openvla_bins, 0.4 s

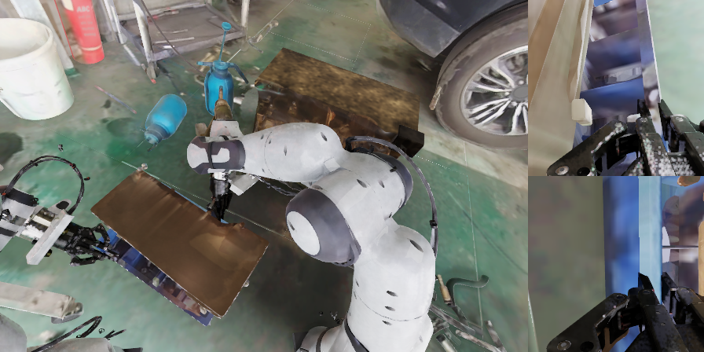R -155 152 882, -12 92 36, -35 30 -89, 14. L -453 237 768, 71 55 44, -49 84 -24, 13. Camera 920, 14 -58 -80

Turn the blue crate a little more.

129 129 128 127 128 128 114 127 127 129 129 127 127 116
